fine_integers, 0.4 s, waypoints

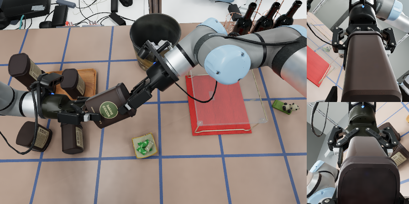R 410 103 293, -43 79 -43, 71 0 -71, 71. L 401 157 283, -9 -99 -8, -70 1 71, 87. Camera 183 1 804, 42 3 -91, -1 -100 -4
41050,10270,29298,-16809,-11147,-1114,7059,40070,15726,28295,15240,-7076,5141,8691

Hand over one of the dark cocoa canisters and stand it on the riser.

41818,8937,30114,-16810,-11168,-1117,3026,40115,15772,28172,15238,-7082,5133,8751
